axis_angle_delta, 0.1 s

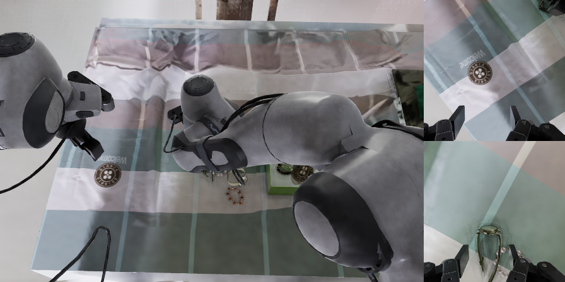R 515 36 53, 0 0 -100, 51 -86 0, 57. L 426 308 256, 0 0 -100, -58 -82 0, 63. Camera 69 -7 964, 48 1 -88, 3 -100 0

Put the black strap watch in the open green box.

right position: 0.0 0.0 -0.2; rotation: -0.67 -0.11 -0.74 0.4; gripper: 5.6
left position: 0.0 0.0 0.0; gripper: 6.2
